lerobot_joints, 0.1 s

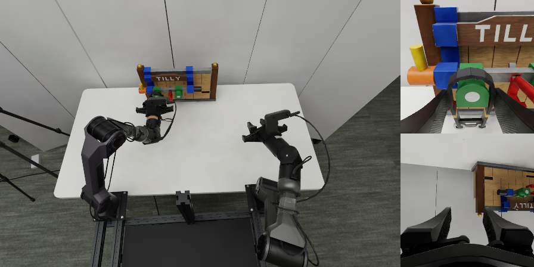R joints -21 36 -21 53 37 -65, 233 -280 239, 85 19 -49, -22 97 0, 46. L joints -39 119 -47 -42 -62 15, 447 124 148, 99 -2 -17, -2 -100 1, 51. Camera -171 -48 936, 47 -2 -88, -5 -100 0
{"right_j1.pos": -21.2, "right_j2.pos": 36.2, "right_j3.pos": -21.0, "right_j4.pos": 53.3, "right_j5.pos": 36.7, "right_j6.pos": -65.5, "right_grip.pos": 46, "left_j1.pos": -38.8, "left_j2.pos": 118.5, "left_j3.pos": -47.5, "left_j4.pos": -42.0, "left_j5.pos": -61.9, "left_j6.pos": 14.9, "left_grip.pos": 52}

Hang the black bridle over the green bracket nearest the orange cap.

{"right_j1.pos": -21.2, "right_j2.pos": 36.2, "right_j3.pos": -21.0, "right_j4.pos": 53.3, "right_j5.pos": 36.7, "right_j6.pos": -65.5, "right_grip.pos": 46, "left_j1.pos": -38.1, "left_j2.pos": 119.4, "left_j3.pos": -49.1, "left_j4.pos": -41.5, "left_j5.pos": -60.4, "left_j6.pos": 15.9, "left_grip.pos": 10}
